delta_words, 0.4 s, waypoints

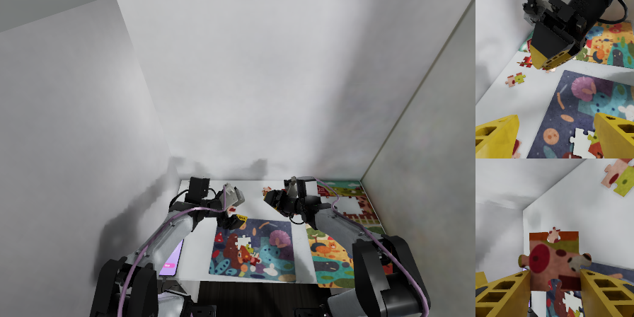R 105 692 450, -66 56 51, 63 78 -3, 43. L -7 644 392, 83 49 27, 28 6 -96, 72. Camera 821, -2 71 71, 100 3 0

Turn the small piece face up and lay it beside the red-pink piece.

R right 24 down 67 away 24 tipaway 10 ccw 14 tipright 42 close 7 L right 1 down 45 near 58 tipnear 36 ccw 23 tipleft 20 open 1
